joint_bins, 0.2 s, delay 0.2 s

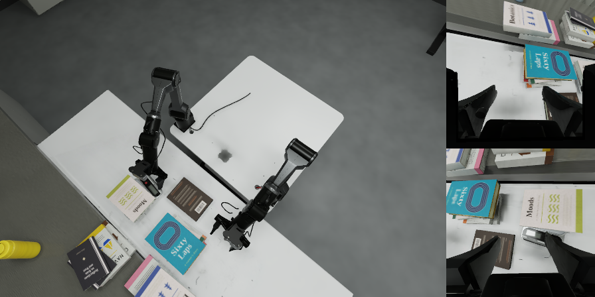R joints 27 85 -58 1 34 17, 334 -123 147, 48 26 -84, 21 -96 -18, 85. L joints -2 65 -40 -20 29 9, 307 262 169, 65 -13 -74, 2 -98 19, 87. Camera 338 294 1181, -29 -26 -92, -66 75 0

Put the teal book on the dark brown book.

132 149 99 129 139 137 201 129 150 104 122 141 127 205
